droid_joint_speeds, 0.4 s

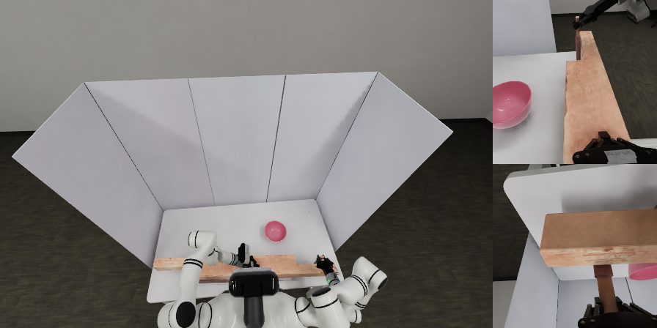R joints 22 63 145 -101 -60 88 -15, 266 -414 205, 84 -2 -54, 3 100 0, 24. L joints -93 -99 -140 79 87 -39 -183, 253 -53 157, -2 -71 -70, -100 2 0, 0. Camera -77 34 1421, 66 -4 -75, -5 -100 1

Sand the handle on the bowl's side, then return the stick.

[-0.02, -0.09, -0.05, 0.19, -0.09, -0.09, 0.27, 1.00, 0.00, 0.00, 0.00, 0.00, 0.00, 0.00, 0.00, 1.00]
